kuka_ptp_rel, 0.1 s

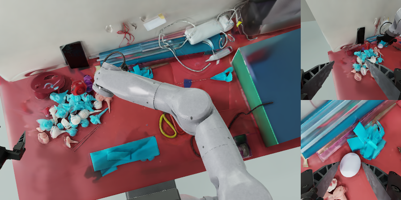R joints -23 -92 -11 -47 158 -9 -69, 493 17 17, 18 -16 -97, -65 -76 0, 56. L joints 139 -42 -135 -113 -39 28 -38, 359 397 203, 75 -31 -58, -40 -92 -2, 83. Camera 111 -6 1274, 23 -5 -97, -23 -97 0

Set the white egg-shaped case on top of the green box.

R: PTP_REL {A1 -0.01, A2 -0.31, A3 0.04, A4 0.63, A5 0.01, A6 0.40, A7 -0.12}
R: GRIP(39.5)
